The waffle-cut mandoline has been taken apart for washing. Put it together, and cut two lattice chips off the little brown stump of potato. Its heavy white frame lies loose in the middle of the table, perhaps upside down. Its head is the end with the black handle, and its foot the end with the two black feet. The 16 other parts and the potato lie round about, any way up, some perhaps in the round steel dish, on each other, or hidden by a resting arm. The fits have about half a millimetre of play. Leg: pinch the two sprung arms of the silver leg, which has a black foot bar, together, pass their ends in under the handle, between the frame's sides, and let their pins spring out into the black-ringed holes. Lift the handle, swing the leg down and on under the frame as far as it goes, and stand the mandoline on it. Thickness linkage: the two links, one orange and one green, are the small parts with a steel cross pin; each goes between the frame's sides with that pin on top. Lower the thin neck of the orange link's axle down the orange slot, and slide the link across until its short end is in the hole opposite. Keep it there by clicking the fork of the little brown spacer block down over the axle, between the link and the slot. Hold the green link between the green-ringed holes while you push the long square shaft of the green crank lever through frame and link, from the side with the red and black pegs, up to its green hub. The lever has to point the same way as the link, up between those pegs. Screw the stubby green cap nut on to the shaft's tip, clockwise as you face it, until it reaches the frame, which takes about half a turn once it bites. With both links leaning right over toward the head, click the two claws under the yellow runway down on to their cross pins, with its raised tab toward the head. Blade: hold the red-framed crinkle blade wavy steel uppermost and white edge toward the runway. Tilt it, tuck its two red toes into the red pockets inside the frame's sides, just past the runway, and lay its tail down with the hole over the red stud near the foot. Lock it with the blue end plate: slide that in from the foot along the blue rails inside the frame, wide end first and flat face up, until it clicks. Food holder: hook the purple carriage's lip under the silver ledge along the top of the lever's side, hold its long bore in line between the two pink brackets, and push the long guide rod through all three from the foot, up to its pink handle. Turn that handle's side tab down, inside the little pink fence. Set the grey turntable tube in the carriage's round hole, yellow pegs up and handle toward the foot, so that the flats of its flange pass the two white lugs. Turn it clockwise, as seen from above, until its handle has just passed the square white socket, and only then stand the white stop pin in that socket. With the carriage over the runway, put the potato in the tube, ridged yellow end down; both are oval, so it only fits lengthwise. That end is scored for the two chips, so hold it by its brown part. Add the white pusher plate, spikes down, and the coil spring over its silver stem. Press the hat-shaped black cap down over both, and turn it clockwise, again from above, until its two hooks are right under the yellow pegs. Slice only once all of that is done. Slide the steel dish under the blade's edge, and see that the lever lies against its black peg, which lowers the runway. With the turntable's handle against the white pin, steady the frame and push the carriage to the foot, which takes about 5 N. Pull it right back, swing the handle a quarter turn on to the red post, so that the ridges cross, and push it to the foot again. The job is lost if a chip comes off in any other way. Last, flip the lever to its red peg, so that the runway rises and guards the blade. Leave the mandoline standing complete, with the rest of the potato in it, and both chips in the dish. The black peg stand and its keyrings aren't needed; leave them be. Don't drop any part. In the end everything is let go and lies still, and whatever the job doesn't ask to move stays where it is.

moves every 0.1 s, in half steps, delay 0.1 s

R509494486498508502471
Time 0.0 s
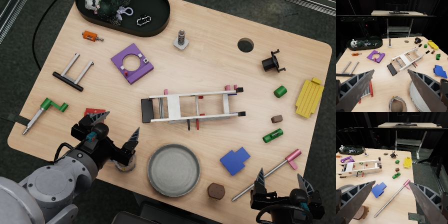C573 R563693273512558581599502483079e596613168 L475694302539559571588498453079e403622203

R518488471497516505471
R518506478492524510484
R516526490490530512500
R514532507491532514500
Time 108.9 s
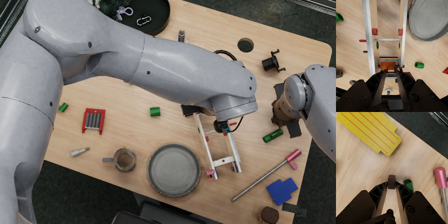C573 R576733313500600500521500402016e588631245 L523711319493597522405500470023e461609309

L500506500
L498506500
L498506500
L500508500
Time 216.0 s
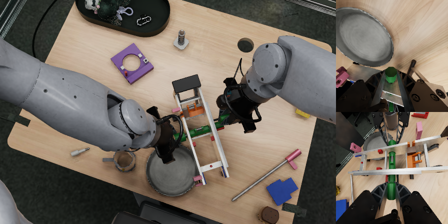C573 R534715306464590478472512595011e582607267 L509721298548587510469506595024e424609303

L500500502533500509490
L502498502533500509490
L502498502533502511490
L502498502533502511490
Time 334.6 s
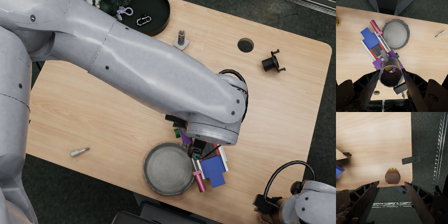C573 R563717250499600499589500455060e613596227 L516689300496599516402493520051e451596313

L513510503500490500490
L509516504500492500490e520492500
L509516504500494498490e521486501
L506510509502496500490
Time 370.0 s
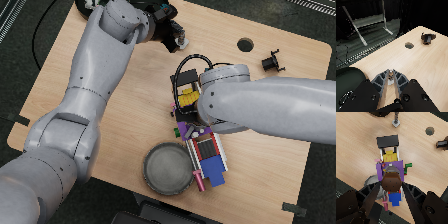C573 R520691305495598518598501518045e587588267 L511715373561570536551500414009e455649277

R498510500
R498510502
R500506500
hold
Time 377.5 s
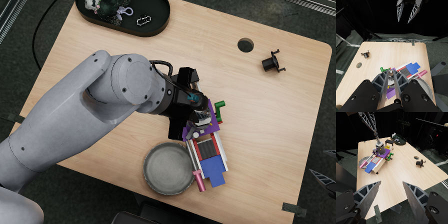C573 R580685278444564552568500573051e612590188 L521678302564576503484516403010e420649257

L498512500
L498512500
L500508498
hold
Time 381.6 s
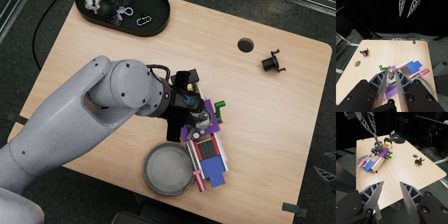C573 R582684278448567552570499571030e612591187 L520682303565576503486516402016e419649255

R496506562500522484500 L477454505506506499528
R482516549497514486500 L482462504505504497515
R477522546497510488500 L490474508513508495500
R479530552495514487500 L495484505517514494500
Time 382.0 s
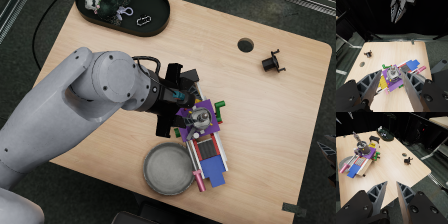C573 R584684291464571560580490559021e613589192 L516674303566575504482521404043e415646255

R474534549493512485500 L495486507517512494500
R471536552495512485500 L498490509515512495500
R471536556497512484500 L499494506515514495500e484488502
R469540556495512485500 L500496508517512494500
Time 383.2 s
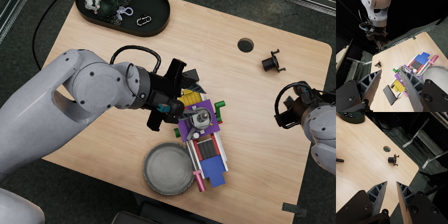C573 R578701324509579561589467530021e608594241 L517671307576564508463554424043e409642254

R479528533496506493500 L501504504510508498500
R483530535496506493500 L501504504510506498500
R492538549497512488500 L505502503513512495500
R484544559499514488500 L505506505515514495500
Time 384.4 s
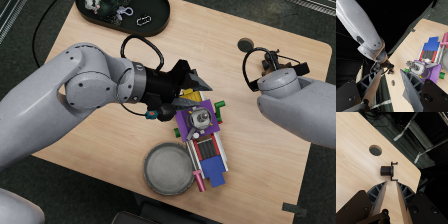C573 R576718345527578557588456519021e587611262 L520671311585553505454579459043e407640256

R497504497 L504482528517514494500
R497504497 L501482524508506498500
R497504497 L500482518
R497504497 L501488512504502499500
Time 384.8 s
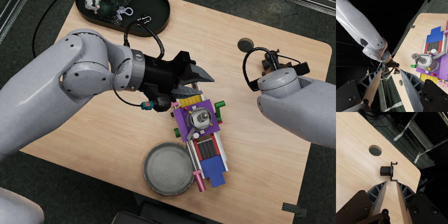C573 R576718345527578557588456519021e587611262 L521668316587549503453584472043e408640260

R497504497 L501490512
R497504497 L501490512502502500500
R498504498 L500490510502502500500
L500492508502502500500
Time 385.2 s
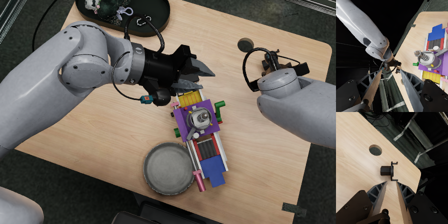C573 R576718345527578557588456519021e587611262 L521666318587549503453585474043e408640262

L499492506502502498500
L499494506
L499496506
L499496504
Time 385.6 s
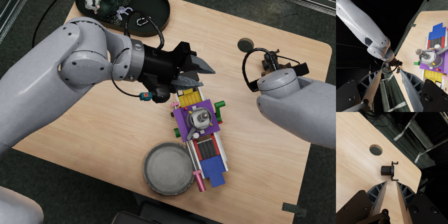C573 R576718345527578556588456519021e587611262 L521665319587548502454585475043e409639263

L498496502
L500496502
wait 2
R504510507
R507518513502498500500
R504514509
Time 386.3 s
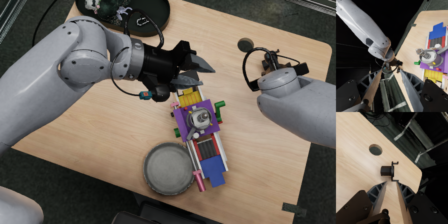C573 R576719346526578557588457519021e586612262 L521665319588548503454585475043e409639263

R505514505
R506514507
R506512507
R503512505
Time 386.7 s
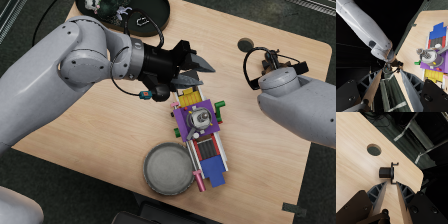C573 R577722348526578557588456519021e584614263 L521664319588548503454585475043e409639263

R503510505
R503508503
R503508503
R503510505
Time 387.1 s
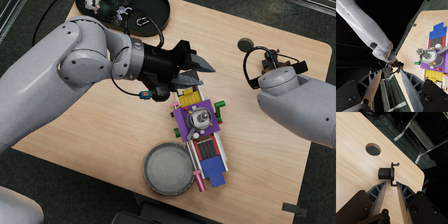C573 R577723349526578557588456519021e582615263 L521664319588548503454585475043e409639263

R503508503
hold
hold
R502500500502500500480
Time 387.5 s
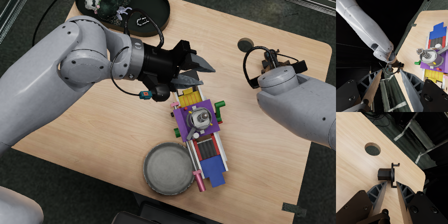C573 R578725350526578557588456519021e581616263 L521664319588548503454585475043e409639263

R502500500502500500480
R502502498500500500493
R501502496
hold
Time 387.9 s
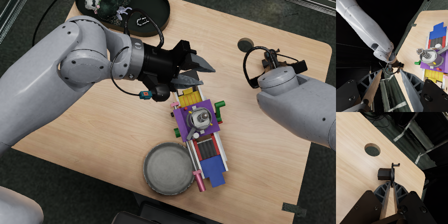C573 R578724350526577558588456519004e581616263 L521664319588548503454585475043e409639263

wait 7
R502486500
R502470500
R496444501502500502497
R492426502505502505497
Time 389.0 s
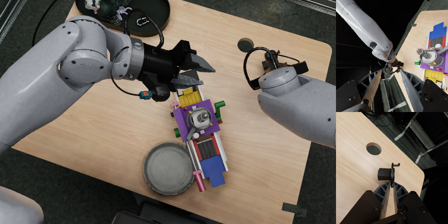C573 R577722348526578557588457520004e584614262 L521664319588548503454585475043e409639263

R478418493510504516497
R469416482516504527497
R468428474517506531497
R471438472517508531497
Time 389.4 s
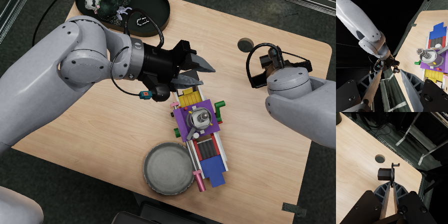C573 R571708344516577561593468516004e594605257 L521664319588548503454585475043e409639263

R467446471518508533497e548494440
R467452471515506531497e542500439
R466458467515506531497
R464460465516506533497
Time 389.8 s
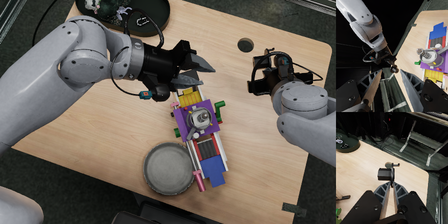C573 R563698337502572569599489509004e603603246 L521664319588548503454585475043e409639263

R464460465516506533497
R465460465515508531497
R462460466515508531497
R460460466515506531497
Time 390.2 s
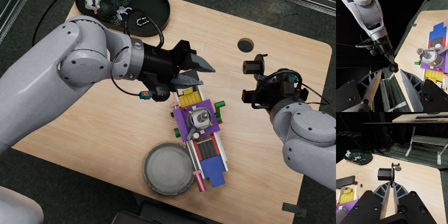C573 R555690329489563577599512505004e608604236 L521664319588548503454585475043e409639263

R457460464515506531497
R457458463515506531497
R449452462515504531497
R442446462515506531497
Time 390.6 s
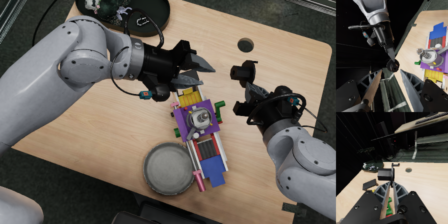C573 R545682321479550584594534503004e610606229 L521664319588548503454585475043e409639263

R435442467509504523497
R432444470505502513497
R459458489506500507497
R481484498
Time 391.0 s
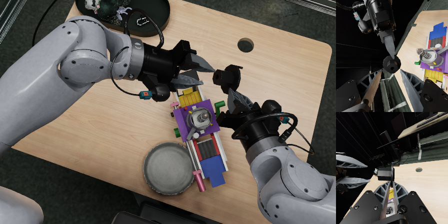C573 R533672314474542587588546503004e611607226 L521664319588548503454585475043e409639263

R501494506
R501494506
R501494506
R501494506
R501494506
R501494506
R501496506
R501496504
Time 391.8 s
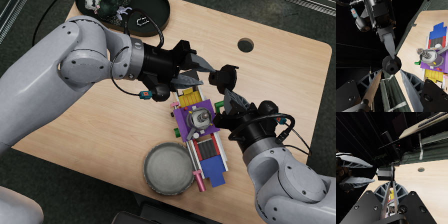C573 R532671314474542587588547504004e611607227 L521664319588548503454585475043e409640263

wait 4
L510508500
L518514498
L517512494
L516508497
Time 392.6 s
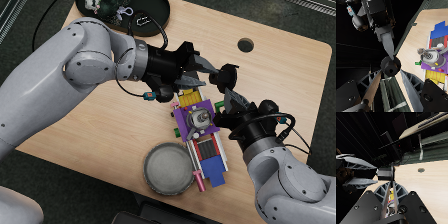C573 R532671314474542587588547504004e610607227 L524666319588548503454585475043e411641263

L515510501
L514510499
L512508499
L510506500
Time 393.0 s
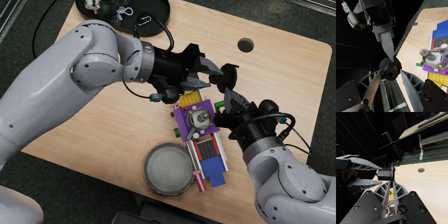C573 R532671314474541587588547504004e610607227 L526667319588548503454585475043e413642264

L508506500
L510506500
L510506500
L506504499
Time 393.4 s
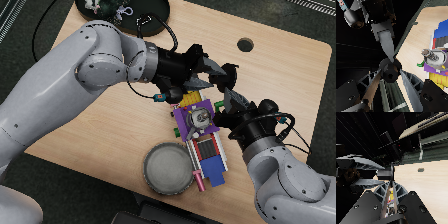C573 R532671314474541587588547504004e610607227 L528668319588548503454585475043e414643264

hold
L502502500500500500460
L502502500500500500460
L500502498500500500469
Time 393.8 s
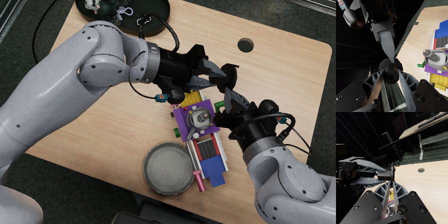C573 R532671314474541587588547504004e610607227 L528668319588548503454585475032e414643264

L500502498500500500469
L500502498500500500469
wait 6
R500502500500500500514
R500500500500500500511
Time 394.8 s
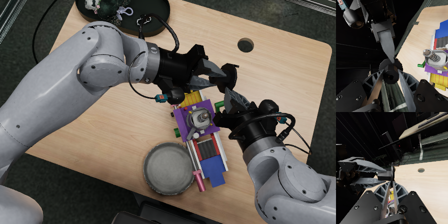C573 R532671314474541587588547504006e610607227 L528668319588548503454585475032e414643264

R500500500500500500507
hold
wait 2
R504496489
R508492480
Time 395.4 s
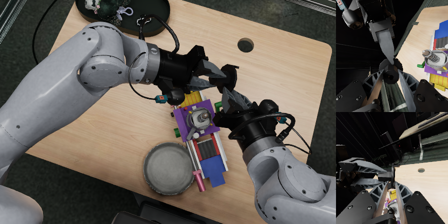C573 R532670314474541587588547504015e611607226 L528669319588548503454585475032e414643264

R510492471
R510492471
R509494475
R510494479
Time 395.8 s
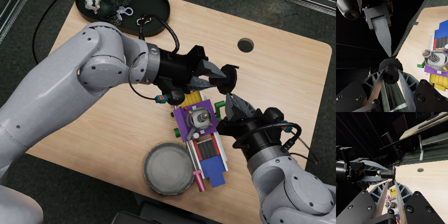C573 R533668309473541587588547505015e612605222 L528669319588548503454585475032e414643264

R507496484
R505498487
R505500487
R505500487
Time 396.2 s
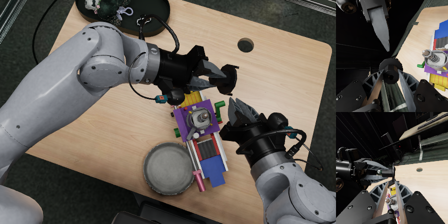C573 R534667306474541587588547504015e613604219 L528669319588548503454585475032e414643264

R503498487
R503498487
R502500491
R501502496
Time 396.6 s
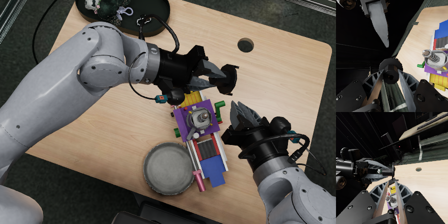C573 R535666305474541587588547504015e613603217 L528669319588548503454585475032e414643264

hold
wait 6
R510488481504498499500 L481480508
R522474462506496499500 L460460515
R524482468 L465468516
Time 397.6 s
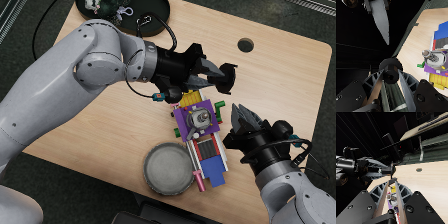C573 R535664302472539588588547507015e614602214 L526666320588548502454585475032e413642264

R528492479507498496500 L459480517
R528498479515490493500 L445482519
R540508477514490491500 L432480527
R529510483509496494500 L454492516
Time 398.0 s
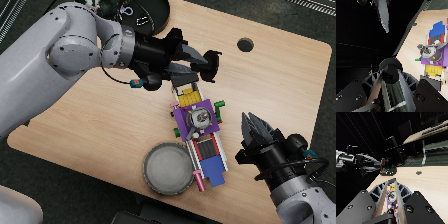C573 R539661297468533589589543516015e615598204 L516660323588547502455586476032e406637265

R526514488506494492500 L454496516
R524514487510488490500 L442490517
R536518486511488487500 L428488528
R525512490506494492500 L453496519
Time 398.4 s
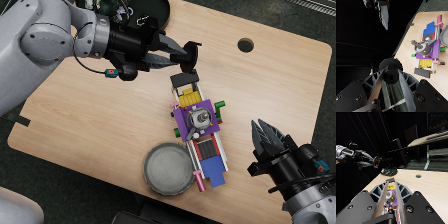C573 R544663294462528588589536526015e614595198 L506657327588547502454586476032e400631264

R525514492504494491500 L455498518
R525514490507486486500 L443492519
R533520491507486484500 L428490526
R524514497504494491500 L453496517
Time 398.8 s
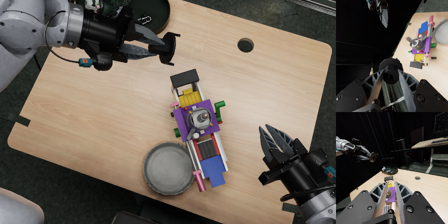C573 R548665292457527586589528536015e614594195 L495655331588547502454586476032e396625264

R524514497502492489500 L454498516499496504490
R523514491503486487500 L443496519499496504490
R534516495504486483500 L428494526500496508490
R524510499504492489500 L454498516499496506490e480458502
